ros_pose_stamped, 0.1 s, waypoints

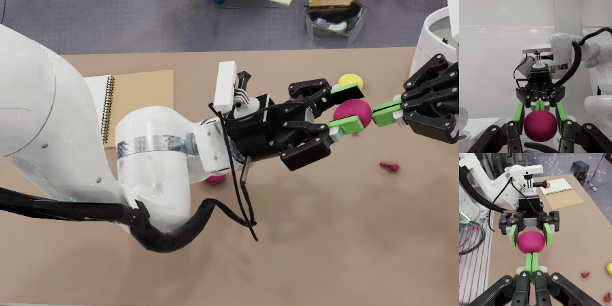R 398 -118 247, 10 83 -55, 99 -12 0, 3. L 401 -81 258, -9 -87 48, -99 10 0, 48. Camera -12 18 694, 61 10 -78, 7 -99 -8
right_pose: {position: {x: 0.3977, y: -0.1184, z: 0.2474}, orientation: {x: -0.661, y: -0.583, z: -0.355, w: 0.313}}
right_gripper: {position: 0.0033}
left_pose: {position: {x: 0.4012, y: -0.0807, z: 0.2580}, orientation: {x: 0.342, y: -0.379, z: 0.575, w: 0.639}}
left_gripper: {position: 0.0481}

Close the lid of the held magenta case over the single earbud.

right_pose: {position: {x: 0.3977, y: -0.1183, z: 0.2475}, orientation: {x: -0.658, y: -0.584, z: -0.355, w: 0.317}}
right_gripper: {position: 0.0037}
left_pose: {position: {x: 0.4020, y: -0.0812, z: 0.2583}, orientation: {x: 0.344, y: -0.380, z: 0.575, w: 0.637}}
left_gripper: {position: 0.0093}
